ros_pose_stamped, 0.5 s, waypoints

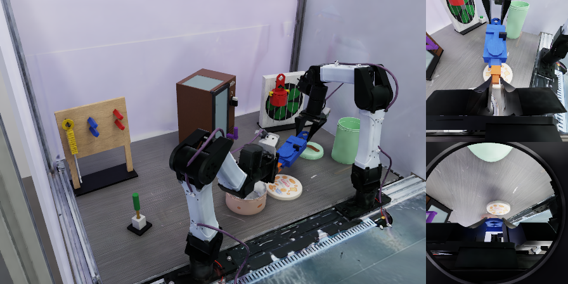R 282 -263 137, -7 22 -97, -90 -43 -3, 38. L 179 -52 128, 43 -89 -17, -90 -43 2, 15. Camera -624 606 853, 75 -40 -52, -47 -88 0
right_pose: {position: {x: 0.2820, y: -0.2629, z: 0.1367}, orientation: {x: -0.841, y: 0.528, z: 0.090, w: 0.075}}
right_gripper: {position: 0.0381}
left_pose: {position: {x: 0.1791, y: -0.0517, z: 0.1278}, orientation: {x: 0.650, y: -0.403, z: 0.542, w: 0.347}}
left_gripper: {position: 0.0153}

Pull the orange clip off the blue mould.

right_pose: {position: {x: 0.2839, y: -0.2711, z: 0.1334}, orientation: {x: -0.844, y: 0.524, z: 0.090, w: 0.071}}
right_gripper: {position: 0.0000}
left_pose: {position: {x: 0.1628, y: -0.0190, z: 0.1173}, orientation: {x: 0.657, y: -0.411, z: 0.530, w: 0.344}}
left_gripper: {position: 0.0000}
